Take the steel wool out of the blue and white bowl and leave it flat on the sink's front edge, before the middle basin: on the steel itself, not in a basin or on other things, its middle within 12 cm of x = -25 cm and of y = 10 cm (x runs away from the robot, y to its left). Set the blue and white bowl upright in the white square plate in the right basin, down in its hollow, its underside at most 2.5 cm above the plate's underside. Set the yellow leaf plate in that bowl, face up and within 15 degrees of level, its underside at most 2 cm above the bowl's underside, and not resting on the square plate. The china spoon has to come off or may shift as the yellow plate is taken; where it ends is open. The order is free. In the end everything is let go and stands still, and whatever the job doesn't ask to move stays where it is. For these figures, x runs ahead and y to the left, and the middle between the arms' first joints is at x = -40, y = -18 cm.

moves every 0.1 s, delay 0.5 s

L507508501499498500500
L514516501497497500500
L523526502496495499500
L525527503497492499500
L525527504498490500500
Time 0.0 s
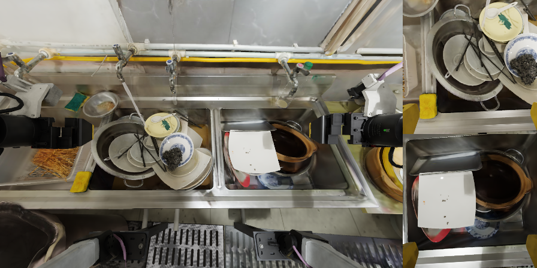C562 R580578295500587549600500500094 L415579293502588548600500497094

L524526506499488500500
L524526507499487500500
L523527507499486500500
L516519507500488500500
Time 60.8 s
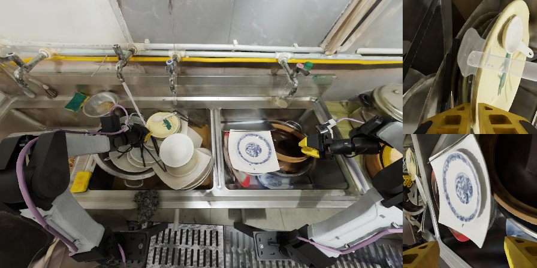C562 R598634306426563523562577490056 L434659336549567556545426550006

R500503500 L499499502
R500503501 L499499502
R500503500 L499499502
R500503500 L499499502
R500503500 L499499502
R500503500 L499493502503499497496
R500502500 L499488501506499495496
R500502500 L499480500509500491496
R500502501 L499471500513500488496
R500502501 L498457498512503488496
R500502500 L498444495510506491496
L499439494508508493496
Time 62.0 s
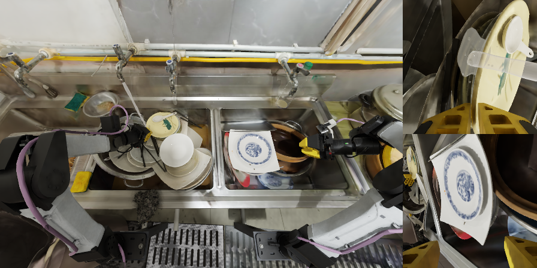C562 R598633305425563522562578489056 L434659336549567556545426550006

L503435493509510494496
L507448495508510495496
L509464493506509495496
L509475492504507495496
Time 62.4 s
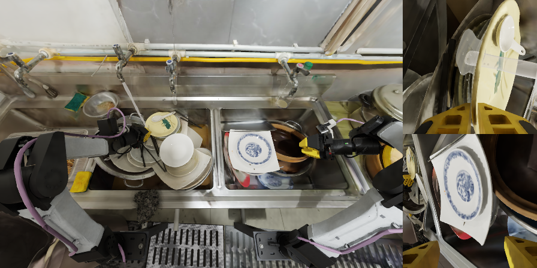C562 R598634306425563522562578489056 L434657335552561559539421547005

L508478492504506495496
L507477494505506496496
L507476495506506496496
L506477496506505496496
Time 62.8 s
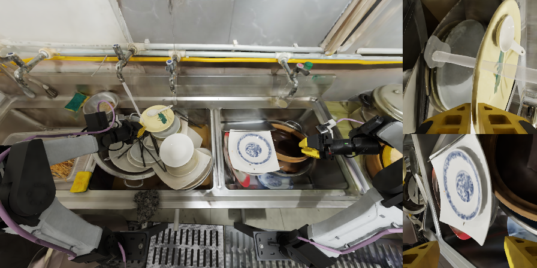C562 R598634306425563522562578489056 L431646336554558561539418543005

L505482498505504497496
L504491497503503498496
L503500497
L501503498
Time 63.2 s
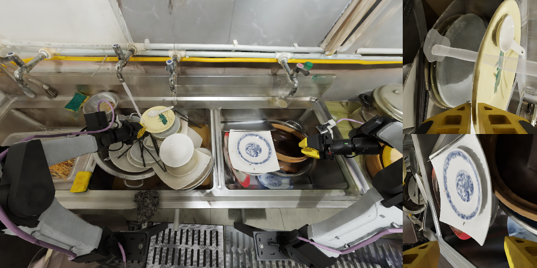C562 R598634306425563522562578489056 L432645335556558559538419543005

L500504498
L500504499
L500503499
L499502500
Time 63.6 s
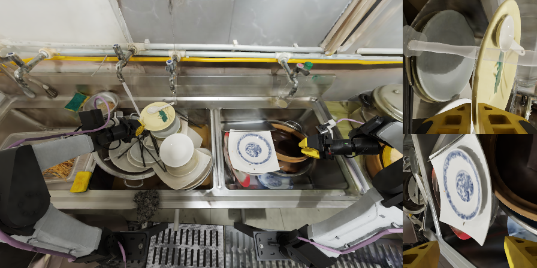C562 R598634305425563522562578489056 L433639334560553560538415537005

hold
hold
hold
hold
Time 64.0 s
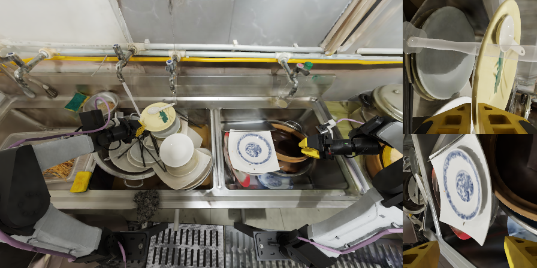C562 R598634305425563522562578489056 L433639334561553559538415537005

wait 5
L510500498499502500496
L520499496499504501496
L534497492499507501496
L545495489498510501496
L546492488499510501496
L544488489499509502496
L542488488499508502496
L543490487498508502496
L545492487497508502496
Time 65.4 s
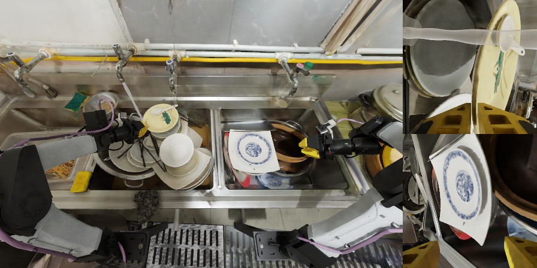C562 R598634305425563522562578489056 L436640333562554557539416537005

L545493487497508502496
L544492488497508502496
L543489491498508502496
L544486495499507502496
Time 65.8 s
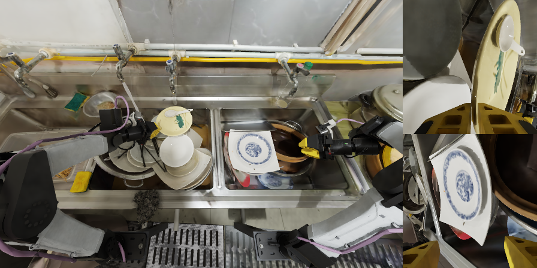C562 R598634305425563522562578489056 L453638329568555548545416530005

L545485497500507502496
L545488497499506502496
L545492495498505502496
L544496495497504503496
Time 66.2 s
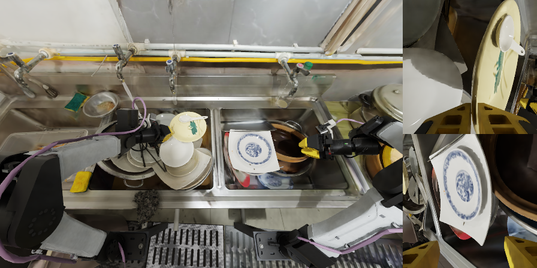C562 R598634305425563522562578489056 L468638324573557538550418528005

L544501495497503503496
L545504496496503504496
L545505496497502504496
L545503498497502503496
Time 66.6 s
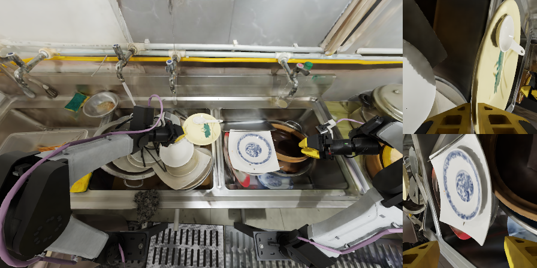C562 R598634305425563522562578489056 L483634321576558531554418521005

L545502498498502503496
L545502499498502503496
L546503499498502503496
L546503497498502504496
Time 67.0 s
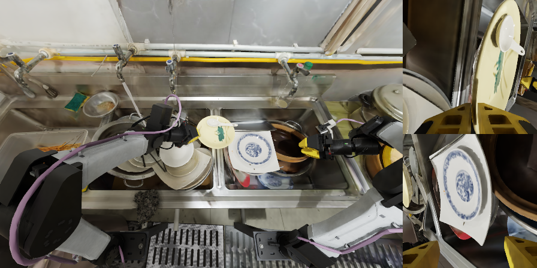C562 R598634305425563522562578489056 L497633318577559525557419517005

L546504497498502504496
L546504496497502504496
L546505496497502504496
L542506496498502504496
